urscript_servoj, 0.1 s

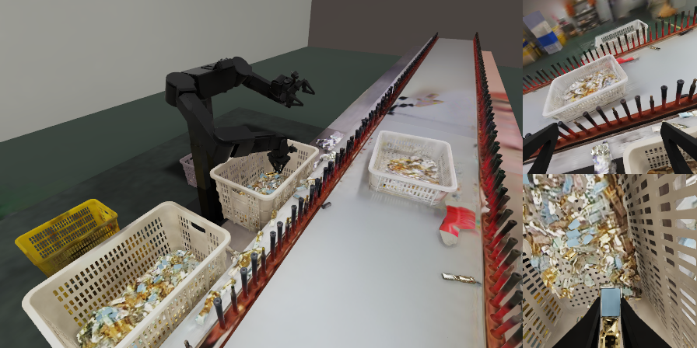R joints -69 19 97 -89 -69 0 74, 525 -17 254, 2 4 -100, 96 -29 1, 19. L joints 43 -46 -44 137 13 38 -81, 535 216 555, 96 -2 -29, -12 -94 -33, 100. Torso joints 40. Base. Camera 1059 -971 980, -46 69 -56, 83 56 0
servoj([-1.1988, 0.3351, 1.6857, -1.5462, -1.2068, -0.0024, 1.2897]) # right
rq_move(207) # right
servoj([0.7511, -0.8059, -0.7622, 2.3870, 0.2209, 0.6665, -1.4118]) # left
rq_move(1) # left
set_torso([0.040])
set_base([0.000, 0.000, 0.0000])

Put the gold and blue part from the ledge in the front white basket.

servoj([-1.1108, 0.2815, 1.7256, -1.4477, -1.1527, -0.0335, 1.2242]) # right
rq_move(255) # right
rq_move(2) # left
set_base([0.000, 0.000, -0.0001])
